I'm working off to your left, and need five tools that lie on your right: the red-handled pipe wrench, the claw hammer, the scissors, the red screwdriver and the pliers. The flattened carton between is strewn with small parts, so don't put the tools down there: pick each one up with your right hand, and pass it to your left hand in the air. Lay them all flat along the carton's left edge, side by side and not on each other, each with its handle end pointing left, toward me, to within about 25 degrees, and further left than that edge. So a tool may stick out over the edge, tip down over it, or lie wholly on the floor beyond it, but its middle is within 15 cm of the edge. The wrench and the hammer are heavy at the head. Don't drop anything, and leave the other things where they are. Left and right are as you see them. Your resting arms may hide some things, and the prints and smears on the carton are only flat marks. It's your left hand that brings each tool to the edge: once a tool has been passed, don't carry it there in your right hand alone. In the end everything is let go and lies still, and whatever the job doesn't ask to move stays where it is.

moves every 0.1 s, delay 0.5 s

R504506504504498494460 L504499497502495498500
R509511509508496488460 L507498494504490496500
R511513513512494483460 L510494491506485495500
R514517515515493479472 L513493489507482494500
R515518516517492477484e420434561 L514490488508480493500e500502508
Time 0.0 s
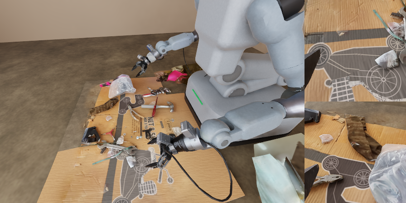C541 R463642490425556464457501590102e605578537 L493645325419558506506499600102e641587348

R516519516517491476493e388399566 L514489486509478492500e507483465
R524529528521487474500e375390542 L516490486508479491500
R529533542523486472500e377399510 L519495489509479490500e500478451
R522525542519490479500e409423500 L511497495504489494500e499484467
R525527560521483478500e418428493 L510495493504489494500
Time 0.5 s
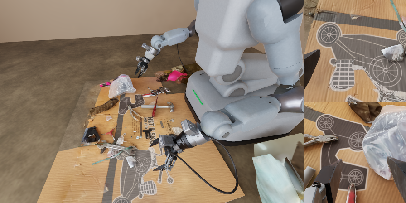C541 R470650496448580471450499587050e592570546 L499645320426566492481490598102e641589354

R529532578522476477500e426437488 L516497491508482492500
R529532583518467481500e443447489 L513490486508478492500e479513499
R526530584513460486500e458457491 L513490485508478492500e475513496
R522526576505457492500e473469494 L513489484508479492500
R520521560498458496500e485483496 L513490484509478493500
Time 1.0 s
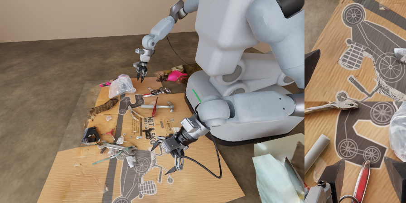C541 R476658489475594475434503575046e555545560 L507642313441578479447482583102e641582338

R512516538495469499500 L513492483509477493500e475498475
R509514516491472500500 L515493484509477492500e489448418
R510515513490471500500 L517493482507479490500
R512516518491471500500 L521496480506480488500
R510515517492475501500 L518499485506483490500e485442451
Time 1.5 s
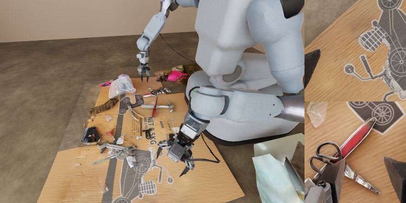C541 R487670508502598478405509530046e538532557 L516639306465590474417483553102e630586336

R508513514493478501500 L514497484504486493500e487455467
R506510511495484500500 L510498490504489495500
R503508508497490500500e498512495 L507499492502492496500
R501504505499495500500e502508499 L503500497501496498500e496486492
L501500498e499489494
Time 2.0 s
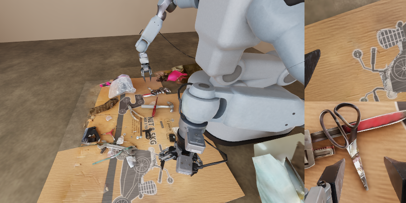C541 R492677516517593466404508474046e533534554 L524636300489598481401491514102e622566308

hold
hold
hold
hold
R504517494499501501500
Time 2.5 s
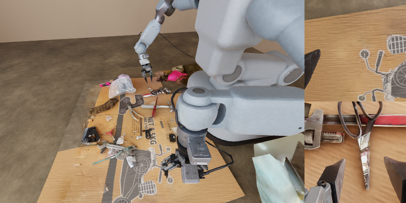C541 R495680520524590464412505453046e530540551 L527635296498599484400498499102e617553299

R508534488497502501500
R513537487497502500500
R511532492
R508525495
R507521493
R504512497500500500462e504512497
R502505500500500500462e505507500
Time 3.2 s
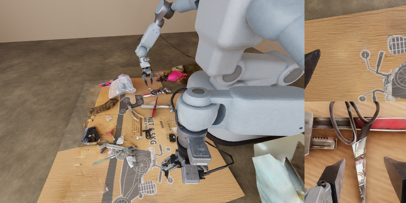C541 R496689515522589461411502454046e529545548 L527635296498599484400498499102e617553299

R499500501500501500474
R499499501500501500486
R498499501500501500486
R499499501500500500486
R499500501
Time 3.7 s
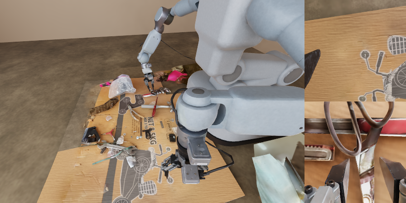C541 R500699512522589461411502455029e528553544 L527635296498599484400498499102e617553299

hold
hold
hold
hold
R500480499 L499504516502499502500
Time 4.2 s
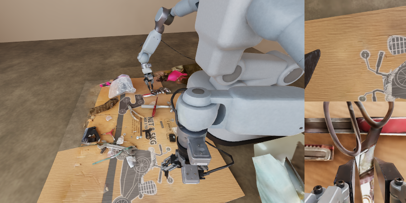C541 R499699512522589460411502455023e528553544 L527635296498599484400498499102e617553299

R500460499 L498508532504499503500
R499446495 L499512548506499504500e503498500
R500442488499500502490 L498513554506498505500e501495498
R503455463498502503490e524474522 L500513555505499504500
R507469445497503504490 L499514558506499504500
R514484429496502505490 L497513559507499505500e498511505
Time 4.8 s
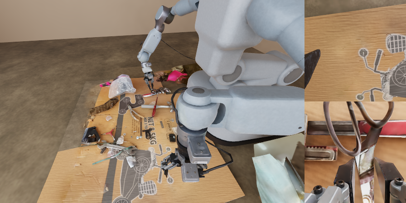C541 R500694513522589461411503455023e530550546 L527636299497599486400496497102e618553299

R515494429497503505490 L497512558507499505500e497510504
R517498428498503504490 L499512556506499504500
R517498427498502505490 L498513559507499505500
R516497427497502505490e495522491 L497512559507499505500
R517498429497503504490e494527488 L498512558506498505500
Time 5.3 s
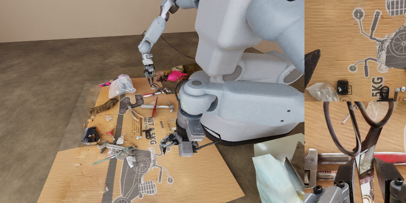C541 R500674500516590460409498460023e539536557 L526643325489599496401489492102e619558302

R516498429497504504490 L497512558507498505500
R516498428497503505490 L498512559507499504500
R516498428498503505490 L498512557506498504500
R517498430498503504490 L498512559507498505500e512534543
R516497431497503504490e494542468 L499511556507499505500e517532549
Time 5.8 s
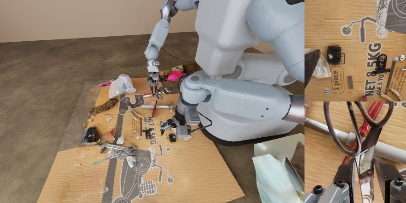C541 R505673466504591458407488466023e536543553 L525649353480598506403481486102e619568309

R514498433498503505490e498544464 L502512553507498503500
R512498447498503504490 L501510537505498502500
R510498460498502502490 L501508527503499502500e514514536
R503500483 L501504513e512510527
R500500494 L504502507
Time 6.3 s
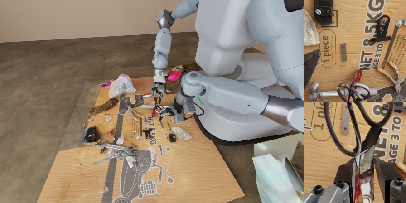C541 R510673432492590456406479474023e530558542 L523655381471594515405474480102e622582324

hold
hold
hold
hold
L498513501
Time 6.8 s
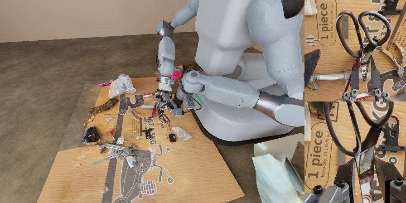C541 R515673412487588455406474477023e529572530 L523659396467592520407472476102e628590340

L495526503498501501500
L496529504e503510526
L496525505e503510529
L497521503
L496519501499499499500
L497511502499499500461
Re494495498 L497504502500500500461e501503511
Re494495498 L499501501500500500470e502502509
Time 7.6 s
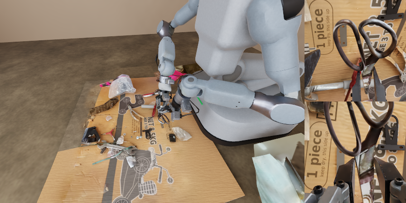C541 R514673412486588455406474478023e529572530 L521667397466592519407470478102e628593345

L500500501500500500485
L501500500500500500485
L501500500500500500485
R501499499500500500523
R500499499500500500523
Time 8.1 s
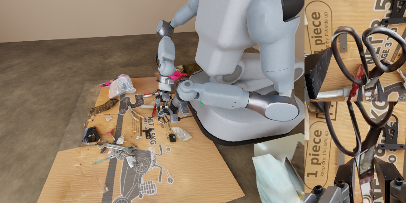C541 R514673412486588455406474478023e528571530 L519673398466592518407470478079e628595351

R500499500500500500518
R502500501500500500505
R503489507 L510500482500500498490
R503479513e497483514 L520500463501499497490
R492479520501498499514e493475517 L527501446501498496490e527479482
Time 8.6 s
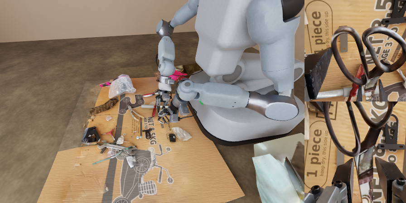C541 R514673412486588455406474478033e527570530 L520674398466592518407471478079e629595351

R482484522501497498514 L530500442501498496490e529476483
R467497524502497498510 L533500439501498496490
R461507523503496497500 L533500438500498496490
R456513525504496497500 L532501438500498495490
R455514527504497498500 L533502439501499495490
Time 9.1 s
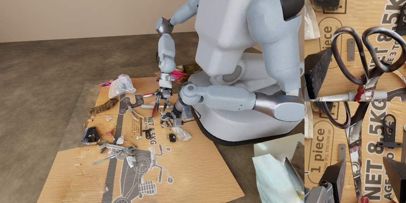C541 R515668415487588455406475477046e526567533 L525674388470593519406474477079e633591347

R455514526503497498500 L534503437501498495490
R456514525503496497500 L535504437500498495490e514479490
R456514525504496497500 L534505438500498495490e510483492
R455514525504497497500 L534506438501497495490
R456514525503497497500 L534509437501498495490
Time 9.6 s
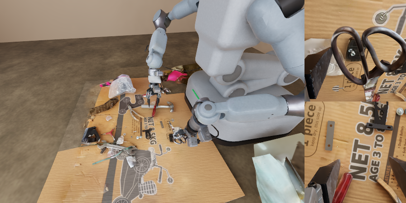C541 R501668426497590456407482469057e521557536 L541674359477595522405483475079e644578336

R456515526503497497500 L536511437500498494490
R457515527504497497500 L536515439500498494490e495501495
R457514526504497497500 L535517440501498495490e491508497
R460512523503497497500 L531520442501496495490
R463511522503498498500 L531521443501496495490
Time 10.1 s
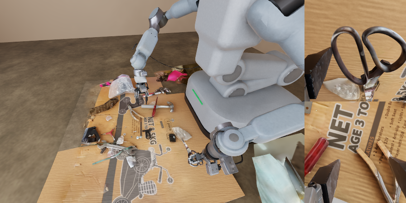C541 R481674437507591460409489460057e515554530 L557676329484596524404491473079e649568329

R472509518503499499500e494510478 L524517456501498496490
R480507514502499499500e497509483 L519513468501498497490e485507494
R490504507 L508507485e492507499
R496502504 L502502494
R500501502
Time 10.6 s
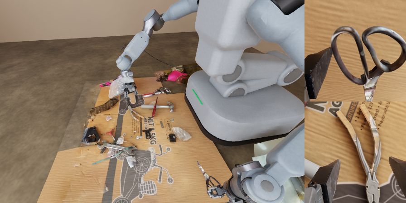C541 R463680447516592465412497452057e508556519 L574685300493597525404500471079e645567325

hold
hold
hold
hold
R504518495 L499506501
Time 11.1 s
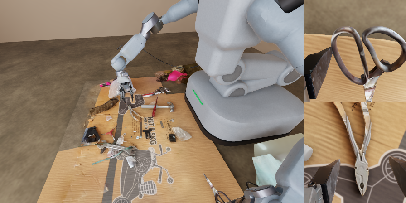C541 R456682451518593467413499450057e506559512 L580689289496597525405504469079e640569321

R508535488 L499512501
R512538487500500500500 L500515501
R509532492 L501516500
R504526497 L500514500
R504523495 L501513500
R502514498500500500461 L500508500500500499517
R500506501500500501461 L501504500500500499517
R498501503500500501472 L500501500500500499513
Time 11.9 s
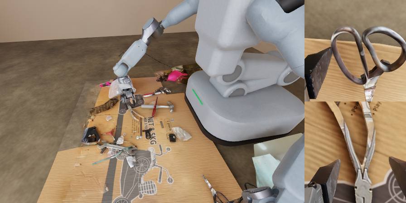C541 R460694446518592466413498450057e507565505 L579693289495597526405503469079e638571322

R499500502500500500484 L502501500
R499501502500500500484
R499501502501500500484 L502501500
hold
hold
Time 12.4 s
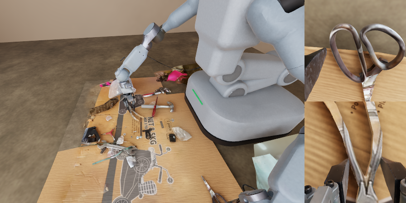C541 R461701444517592466413498450036e508570498 L579697289495596526405504469092e635573322

hold
hold
R500489501 L499482498
R500478501 L498463496
R502467496499500501490 L486457512499501503478
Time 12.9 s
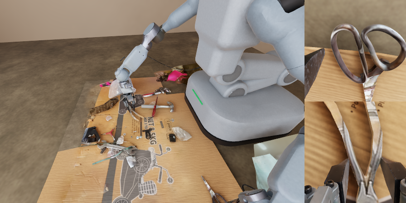C541 R461701444518592466413498450036e508569499 L579697289496597526405504469094e636573322

R504462489 L476460534499501505478
R515464482497501501490 L472466553501501506484
R522466478496503502490 L470469556500501506500
R532475475496504503490 L468471557500501506500e517504525
R536481471496505503490 L468471558500501506500e514506523
R541485470496505503490 L467472557500501506500
R542487471496505503490e519507520 L468474558500501506500
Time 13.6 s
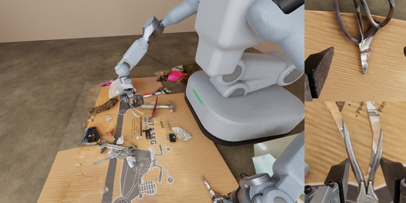C541 R462690446515593468412498453036e508563511 L575681297493597525405502468074e644568324

R541488472497505503490e519510516 L468478561501501506500
R541488471496506503490 L468480562501501506500
R541488471496506503490 L467482562500501506500
R541488474497506503490 L466484563500501506500e494509505
R541488473497505503490 L466487564501501507500e490512504
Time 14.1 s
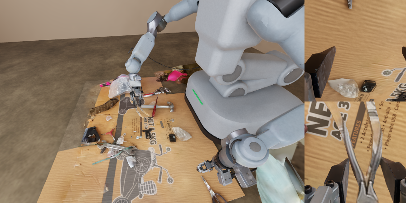C541 R476681436505593464408490463036e514560525 L560668324484596524406493467073e652569334

R541488473496505502490 L467490563501502506500
R541488473496506502490 L467494565501501506500
R540488473496506503490 L466495565501501506500
R537489474496505502490 L468496565502501506500
R533490477497504501490 L468496563502501506500
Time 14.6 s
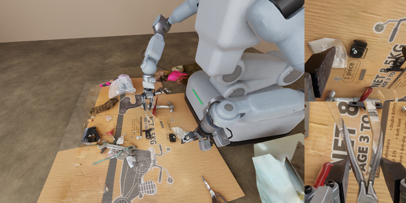C541 R493678425493592462405482475036e522565530 L545661354476594524407485466073e651575341

R520492486500500503490e460478474 L476497550501501504500
R514493490499500503490 L483498536501500503500
R509496494 L491499518
R506497496e494496495 L498500507
R502497496e494496495
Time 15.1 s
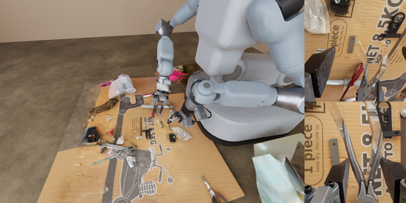C541 R511674414483590459403477489036e525569528 L530659384467591523409476466073e644585349

R501496495
R501496495
R501496495
R501497496
R500498497
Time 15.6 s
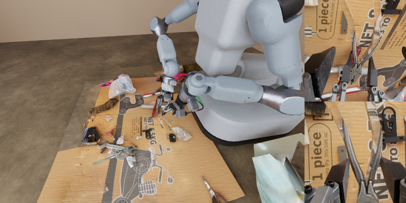C541 R516673412480589460404474490036e515565522 L524659396464590524410473466073e639591355

hold
hold
hold
hold
L494512505501501501500
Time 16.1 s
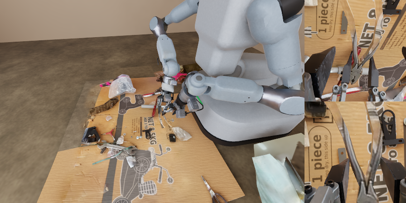C541 R516672411480589459404474490036e515564522 L524659396464590524410473466073e639591355

L489525509
Re489491492 L491529510502500500500
Re486488490 L492526509
R499501502 L493521507e488505495
R500501502 L494518507e488505492
R501501502e487489489 L497511503500501500461
R500501502e483485486 L500505501500501499461
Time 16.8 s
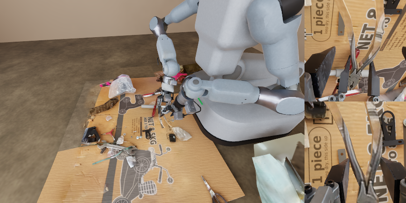C541 R516672411480589458404474490036e514564521 L521664398462589525410472466073e637592357

R498500500 L500501500500501500472
L500500500500500500486
L501500500500500500486
L500500500500500500486
hold
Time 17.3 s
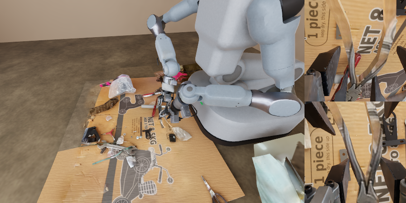C541 R516672411480589458404474490036e510560518 L519673401463589527410472466055e633594357

hold
hold
R500500501500500500523
R500499501500500500523
R500499501501500500518e489490490
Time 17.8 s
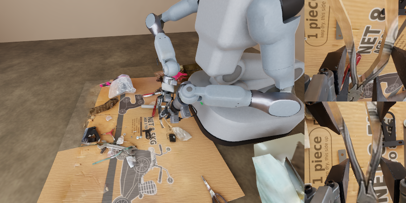C541 R516672411480589458404474490036e508558517 L518673401463589527410472466048e633594357

R501499501501500500506e487487487 Le497499492
R501492503 L506500483500501499490e502494482
R503487508 L512500464499501498490
R504483513e492478505 L516501446498501497490
R504482517501501499500e491473505 L519500443499501496490
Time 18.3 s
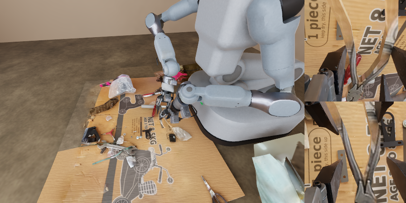C541 R516672411480589459404474490054e507557516 L519673400463589527410473466048e633594356

R499489523502503497485 L519500438499501496490
R496497527503505496485 L519501438499501497490
R493506530504507495489e499483510 L520503437498500496490e511483482
R493510529503507494500e497483505 L522503438498500495490e509484484
R489512530504506495500 L520503439499501496490
